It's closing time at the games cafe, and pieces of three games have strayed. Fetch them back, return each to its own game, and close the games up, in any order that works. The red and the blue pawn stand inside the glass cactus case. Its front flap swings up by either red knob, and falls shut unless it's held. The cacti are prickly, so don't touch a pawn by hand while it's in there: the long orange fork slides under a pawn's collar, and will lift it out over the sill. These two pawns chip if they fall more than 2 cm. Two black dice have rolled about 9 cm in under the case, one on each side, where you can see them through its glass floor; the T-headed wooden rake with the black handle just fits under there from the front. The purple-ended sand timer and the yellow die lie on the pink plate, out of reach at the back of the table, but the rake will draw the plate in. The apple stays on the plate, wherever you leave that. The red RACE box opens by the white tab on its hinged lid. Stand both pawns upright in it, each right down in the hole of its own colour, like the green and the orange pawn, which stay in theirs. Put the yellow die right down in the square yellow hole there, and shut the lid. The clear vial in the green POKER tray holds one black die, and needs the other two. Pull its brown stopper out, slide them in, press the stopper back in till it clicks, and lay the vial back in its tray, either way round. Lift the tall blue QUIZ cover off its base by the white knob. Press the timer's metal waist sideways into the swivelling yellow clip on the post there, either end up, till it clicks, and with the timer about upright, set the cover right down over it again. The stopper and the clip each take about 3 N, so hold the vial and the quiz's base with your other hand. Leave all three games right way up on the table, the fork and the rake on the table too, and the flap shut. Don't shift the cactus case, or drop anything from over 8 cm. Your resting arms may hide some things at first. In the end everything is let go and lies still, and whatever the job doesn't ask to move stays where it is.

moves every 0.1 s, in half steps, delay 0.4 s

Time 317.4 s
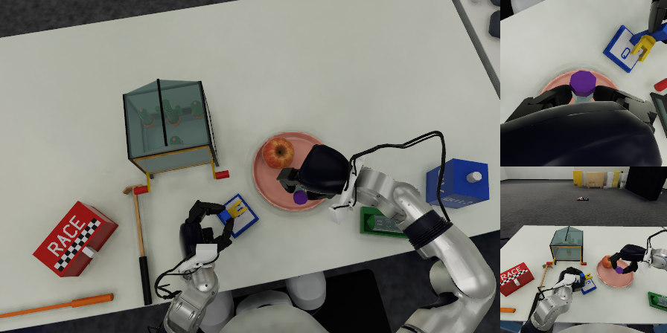C574 R524658282474595480406481529024e577626243 L487669272574531560437500577019e459665203

R461508499465524514490
R463510503467526515490
R466512509467526515490
R470516517467526515490
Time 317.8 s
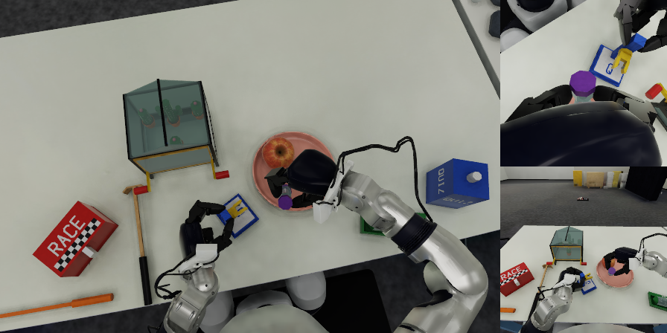C574 R516659279463586465414482547024e576629244 L487669272574531560437500577019e459665203

R471516523467526515490
R473514523471524513490
R481508519479518512490
R484506511486514509490
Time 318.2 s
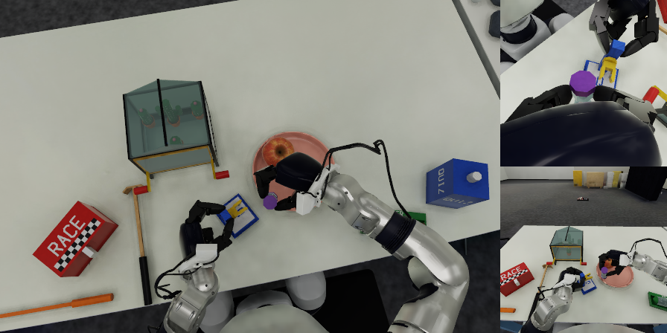C574 R509662279451574454422488562024e572632246 L487669272574531560437500577019e459665203

R484504505488510509490
R483502503491510508490
R484502501492508507490
R484502501492508507490
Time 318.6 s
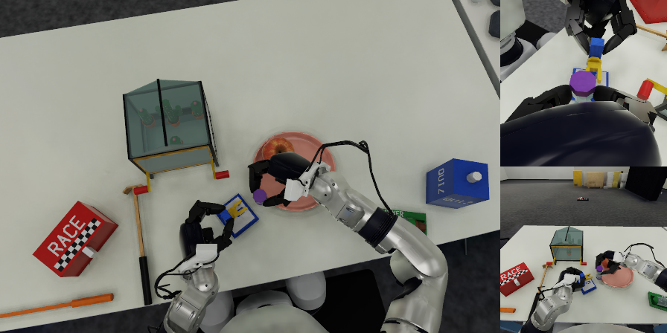C574 R505665282441563449431495572024e567636248 L487669272574531560437500577019e459665203

R484500501492506507490
R486500502492508507490
R490498503497506508490
R494496501499502504490
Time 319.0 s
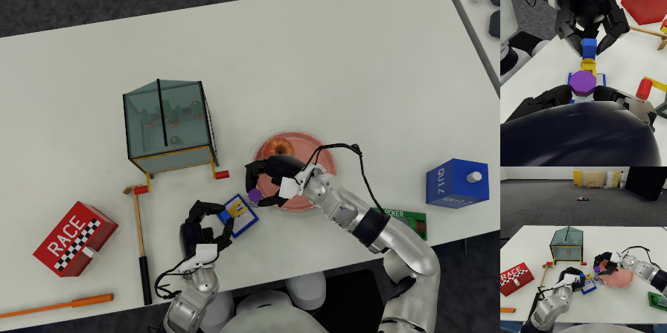C574 R502667282437558448435499576024e565638249 L487669272574531560437500577019e459665203

R496492502
R496490499
R496490502
R496490502
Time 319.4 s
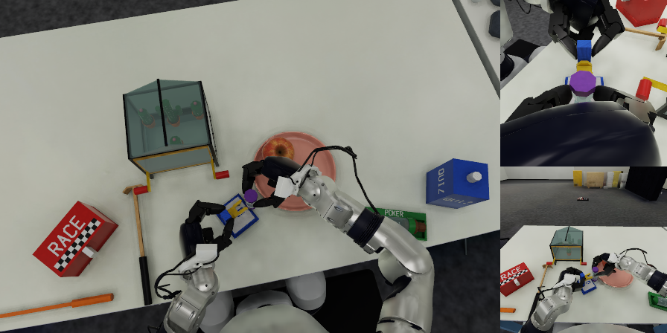C574 R501669282435555447438501578024e564639249 L487669272574531560437500577019e459665203

R497492500
R497494500
hold
hold
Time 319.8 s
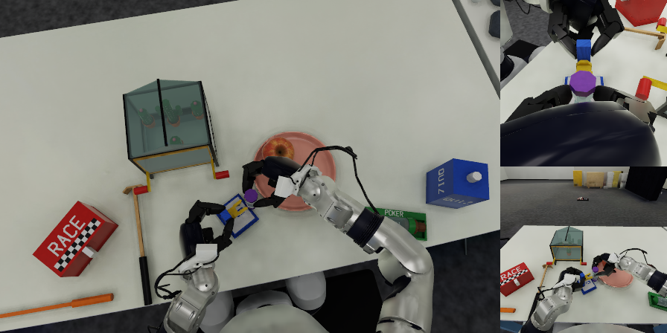C574 R501669282435554447438501578024e563639249 L487669272574531560437500577019e459665203

hold
hold
R493502492
R487502488
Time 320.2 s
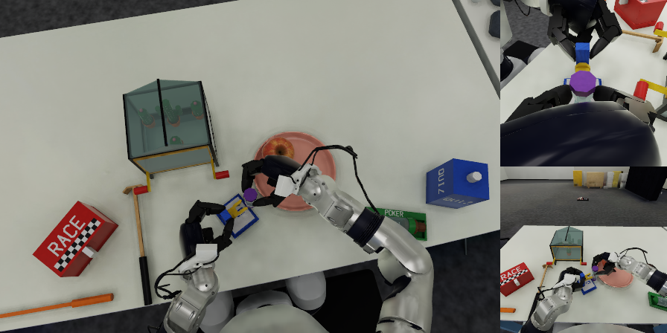C574 R500668282434554448438500578024e563639249 L487669272574531560437500577019e459665203

R483502485
R485504487
R488504489
R488506489
R490506490
R488506489
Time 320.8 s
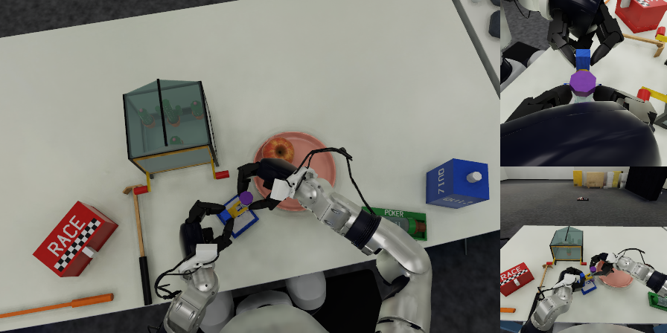C574 R497667280434553447437499578024e563640249 L487669272574531560437500577019e459665203

R488504489
R485504487
R485502484
R483502483
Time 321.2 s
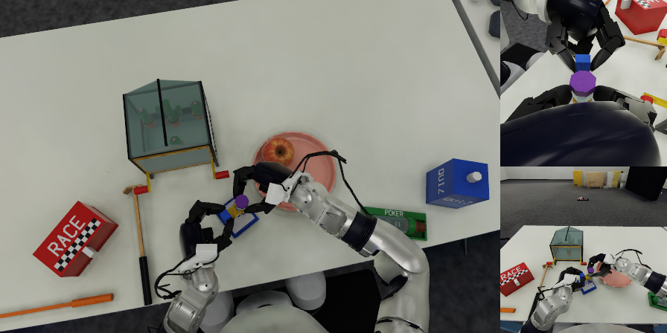C574 R496667279434554448438499578024e562640249 L487669272573531561436500577019e459665203

R488502486
R495502494
R498502496
R500502497
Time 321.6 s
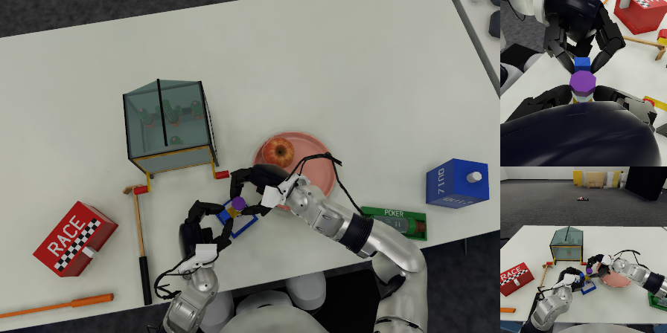C574 R494668278434554448438499579024e561641249 L486669272573531561436500577019e459665203

R501502498
R504502501
hold
hold
hold
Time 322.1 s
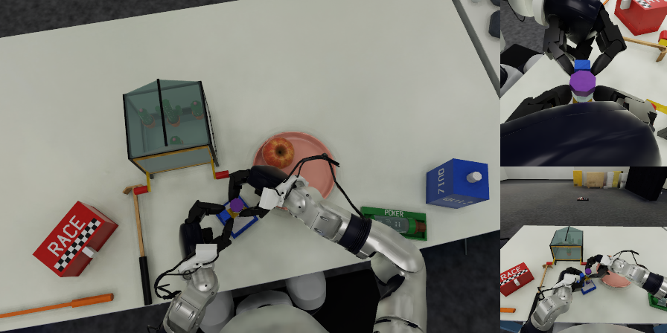C574 R493668277434554448438499579024e561641249 L487669272573531560436500577019e459665203

hold
hold
hold
R500502500500500500530 L499500502500500500527
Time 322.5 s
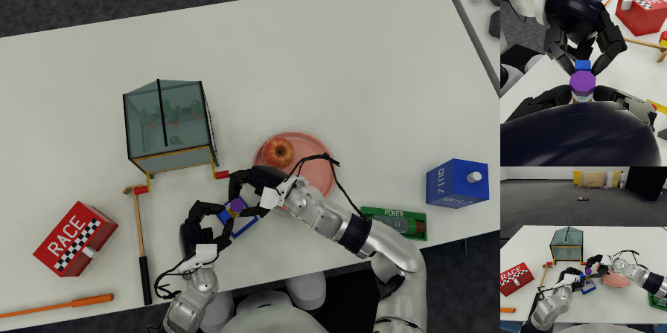C574 R493668277434554448438499578024e561641249 L487669272573531560437500577019e459665203

R500502500500500500530 L499500502500500500527
R500502500500500500523 L499500502500500500520
R502502501500502500515 L499500502499500502514
R516500512500502500510 L481502486499500502510
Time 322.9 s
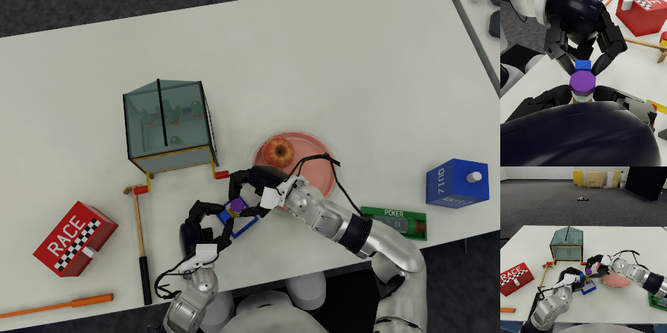C574 R494668277434554447437499578025e561641249 L487669272574531560437500577019e459665203

R529496524500500500508 L460504470499500502508
R550488537501500498506 L449496465499508504506
R564482542501502498506 L450484470501518506506
R554478535503502500505 L463484480501518506505
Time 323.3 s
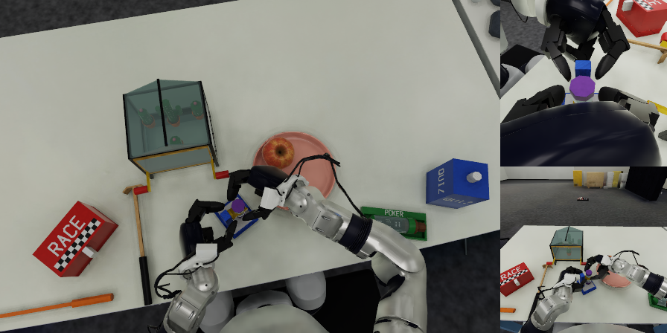C574 R494668277434553447437499578041e562641249 L486668272574531560437500578033e458665202

R556478519505504496505 L472486487499518504505
R565482506506506492505 L476486492498520506505
R576482499507506490505 L472486494497522508505
R549486494504504495505 L477490498499514504505
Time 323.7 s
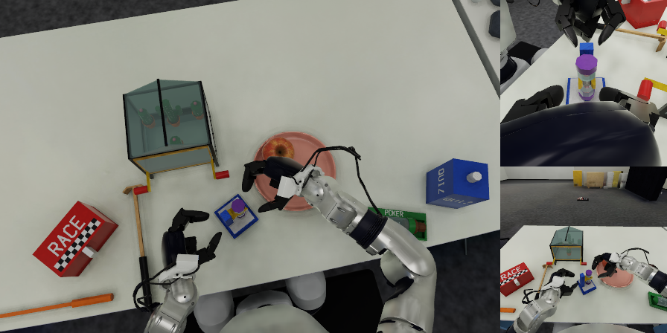C574 R503667282434554447438501578043e566639248 L478669266576535555442499581035e451662196

R550484497505504494505 L477490498499514504505
R561484498506506492505 L474488498500516507505
R577482500506508489500 L468488496497520510500
R551484498505506494500 L476490499500514507500
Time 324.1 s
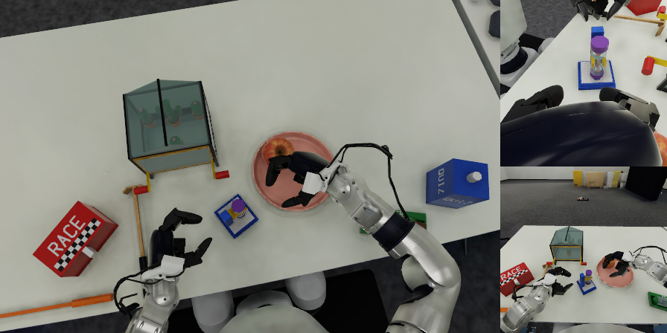C574 R515665284436559451441503581043e573635244 L474667264581538544453499588036e444656195

R549482504506506492500 L473488500500514507500
R561484508506510489500 L471486499498516509500
R579482514507514483500 L464484498499518512500
R556486512504510488500 L472488501500512507500
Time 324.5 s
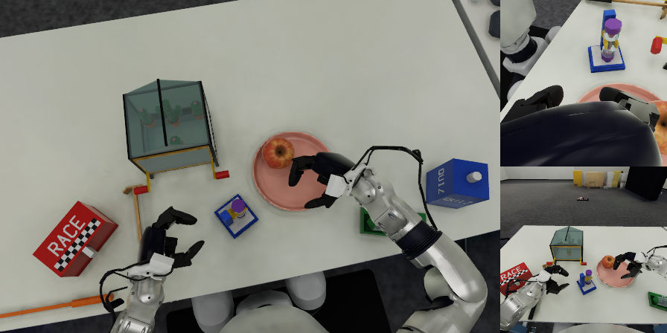C574 R527663283438564455445504583044e579632240 L471665263585542533464499593036e439652194

R557486517506512485500 L470486500501514508500
R568486523507514483500 L467484501500516510500
R583482529509518477500 L460482500501520513500
R558484523507514483500 L469486502503512510500
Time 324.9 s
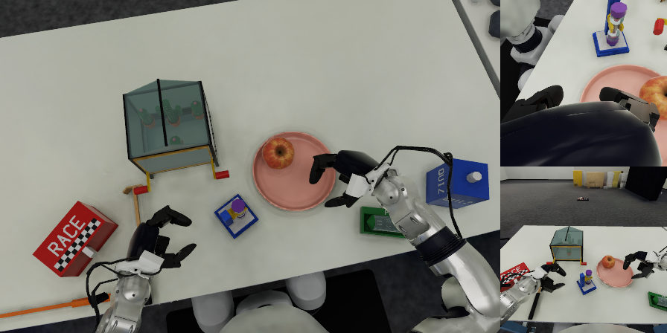C574 R537661284441570460449506586044e582628236 L468664262587545522475500597036e436647194

R558484523507514483500 L478490503502504507500
R568482525509516482500 L486492505
R585478530512520477500 L484494505502496504500
R559482521509514484500 L484494505504496505500
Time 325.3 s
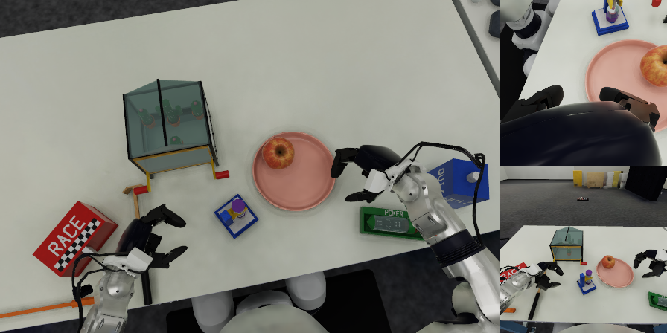C574 R548660287446577466456509590044e584625234 L465663261587548510487501599036e434643194

R559482521507514483500 L485494507504496505500
R571480525509516482500 L489496504
R587478530511520476500 L493498502
R563486519507516483500 L496498502
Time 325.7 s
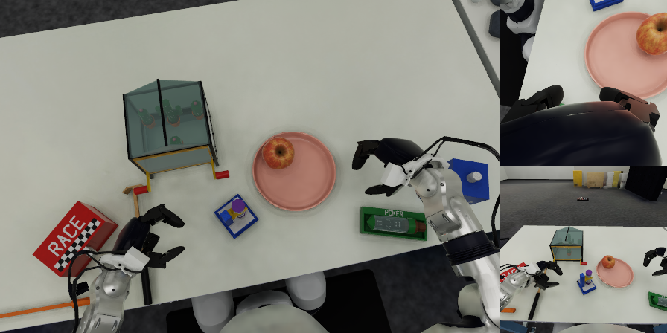C574 R558658290452584473464509593044e585623233 L464662261587549509489501599036e433642194

R564488515506516482500
R575486513505518479500
R590484516508520476500
R594486507508520476500
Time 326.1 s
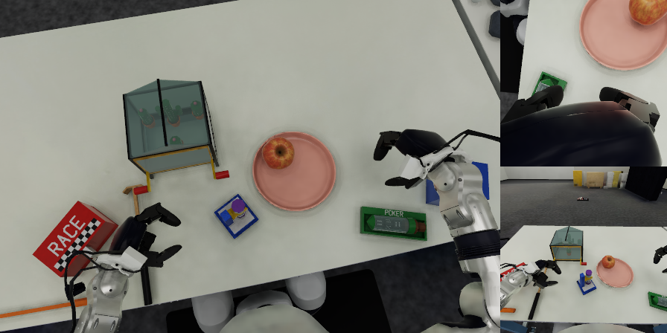C574 R568655294460589480472508596044e584621233 L463662262586550510488499599036e433642194

R594488500509520474500
R591490495509520474500
R594492487509522474500
R594496480508522476500
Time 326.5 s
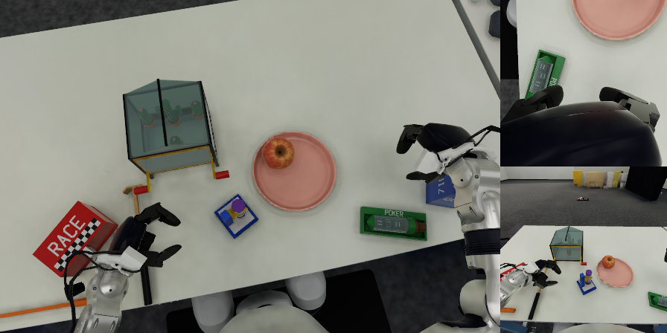C574 R580653297469594487482508598044e584621234 L463662262586550511488499599036e433642194

R587496477505518479500
R562496483503514485500
R553496485504512488500
R552498484504512488500
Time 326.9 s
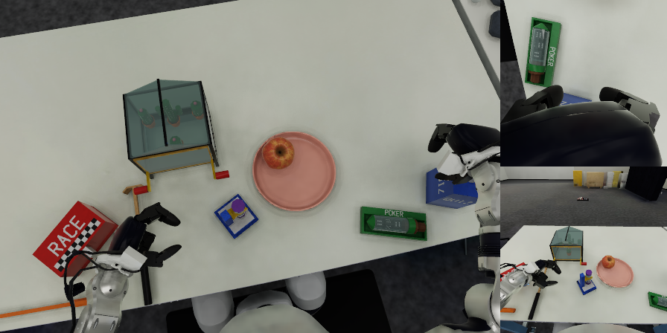C574 R594652296482598495492504600044e585619232 L462662262586550511488499599036e433642194

R552496484502512487500
R546496484502510487500
R542496486503510490500
R537496487502510491500
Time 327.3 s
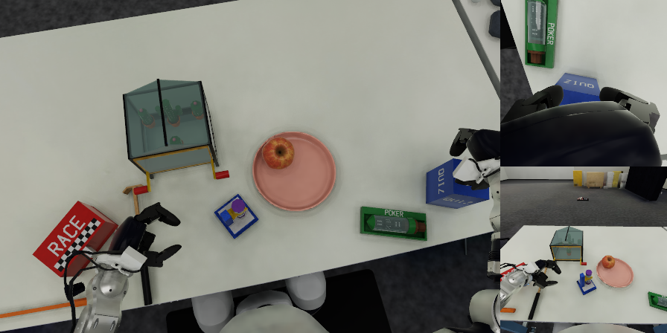C574 R603652294490599498498502600044e586619231 L462662262586550511488499599036e433642194

R534498488500508493500
R531498488500508493500
R531498488502508494500
R528498489502508494500
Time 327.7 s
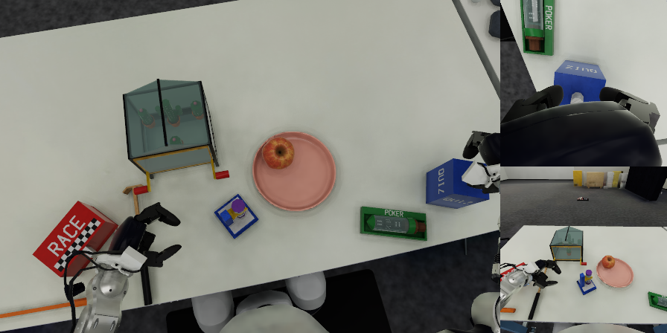C574 R608652293495600500502500600044e586619230 L462662262586550511488499599036e433642194

R524500488501506496500
R520498490500506497500
R517498490500506497500
R516498492500506497500
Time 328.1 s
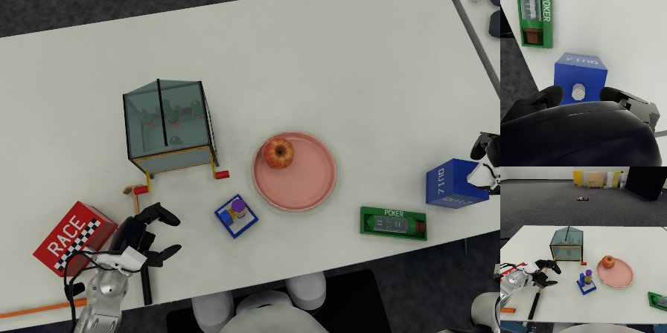C574 R611652292498600502504499600044e586619230 L462662262586550511488499599036e433642194

R513498492
R513498492
R510498493
R508498496
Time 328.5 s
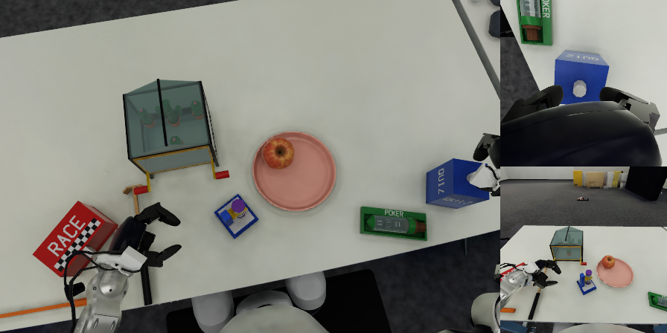C574 R612652292498600502505498600044e586619230 L462662262586550511488499599036e433642194

R504500498
hold
hold
hold
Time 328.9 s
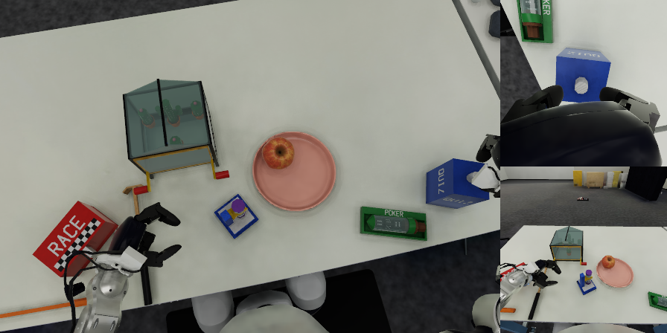C574 R614651291499600502506498600044e586619230 L462662262586551511488499599036e433642194

R500512500498500499496
R500522500
R499518502
R498518503
R499518502
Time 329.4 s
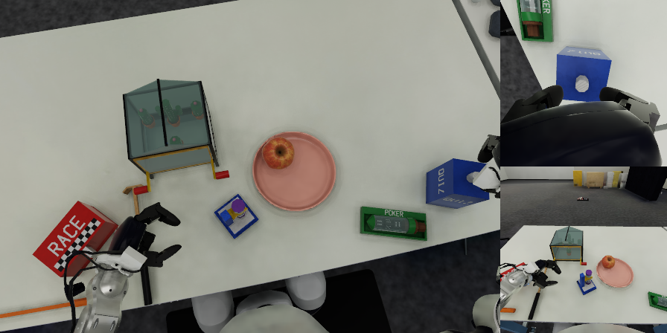C574 R614652291500600502507498600044e586619230 L462662262586551511488499599036e433642194

R500520500
R499518502
R498518503
R499518502
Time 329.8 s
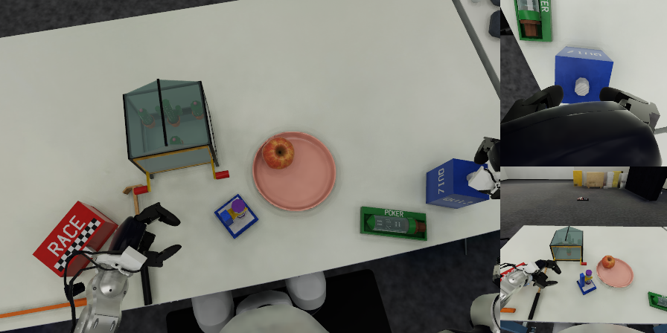C574 R614655291500600501507499600044e586620230 L462662262586551511488499599036e433642194

R500516500
R500510500
R500504500
hold
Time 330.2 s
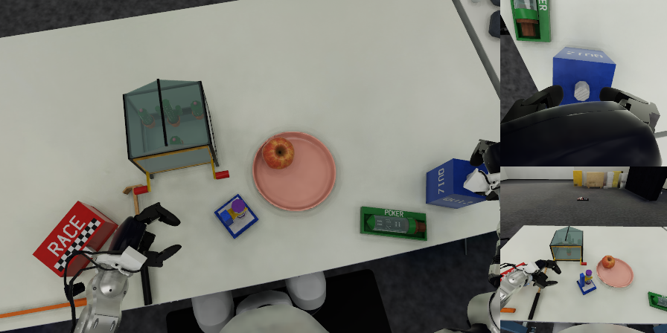C574 R614658291500600501506499600044e586621230 L462662262586551511488499599036e433642194

hold
hold
hold
hold
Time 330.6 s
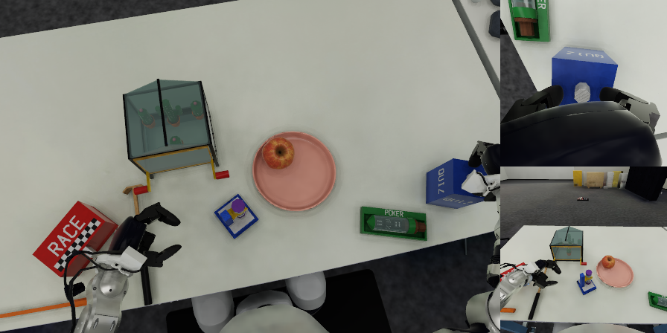C574 R614659291500600501507499600044e586622230 L462662262586551511488499599036e433642194

R497502500502500501460
R497502500500500500460
R499500502500500500471
R502496501500500500487
R502496501500500500487
R499498502500500500487
hold
